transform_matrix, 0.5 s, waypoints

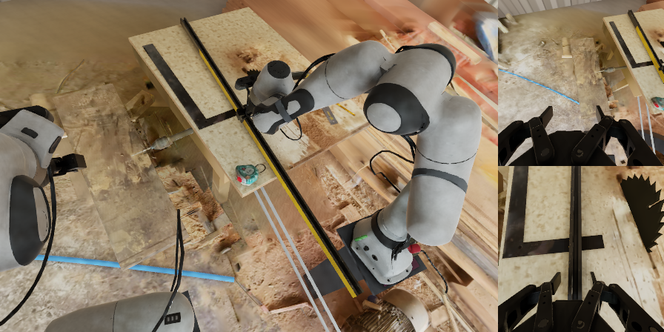R 598 -156 68, 30 2 -96, 7 -100 0, 62. L 344 449 397, 47 1 -88, -1 -100 -1, 88. Camera -75 253 992, 43 -30 -85, -39 -91 12
right matrix: 0.953 0.072 0.295 0.598 0.069 -0.997 0.020 -0.156 0.296 0.001 -0.955 0.068; gripper: 0.062
left matrix: 0.880 -0.009 0.474 0.344 -0.015 -1.000 0.008 0.449 0.474 -0.015 -0.880 0.397; gripper: 0.088

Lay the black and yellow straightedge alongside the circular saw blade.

right matrix: 0.954 0.062 0.295 0.599 0.054 -0.998 0.037 -0.157 0.296 -0.019 -0.955 0.048
left matrix: 0.882 -0.009 0.470 0.344 -0.013 -1.000 0.007 0.449 0.470 -0.012 -0.882 0.396
